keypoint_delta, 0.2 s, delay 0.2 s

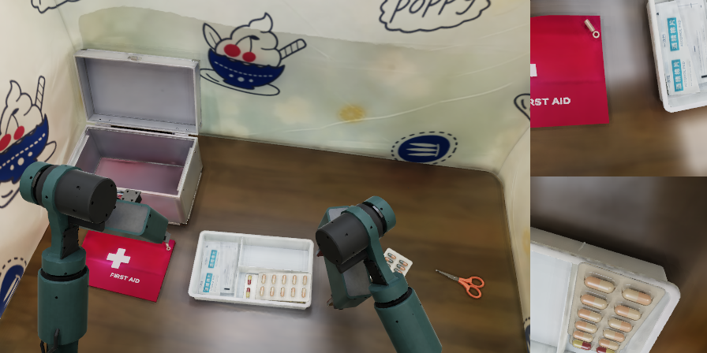R 116 837 366, -13 98 11, 15 13 -98, 86. L -213 735 403, 19 94 28, 96 -12 -26, 79. Camera 924, 0 82 58, 100 0 0

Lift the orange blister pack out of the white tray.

R461481513540513484504493480 L500500500504499499495500502
